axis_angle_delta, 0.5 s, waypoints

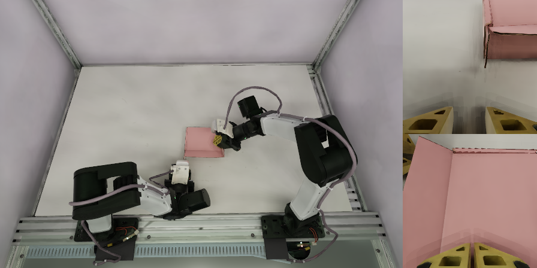R 296 -65 56, -1 76 -65, 100 1 -1, 0. L 203 70 15, 90 2 -44, -1 -100 -7, 22. Camera -112 -5 852, 49 -1 -87, -2 -100 0

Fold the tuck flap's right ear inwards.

right position: 0.0 0.0 0.0
left position: 0.2 -1.2 2.8; rotation: -0.70 -0.70 0.12 6.7; gripper: 2.2
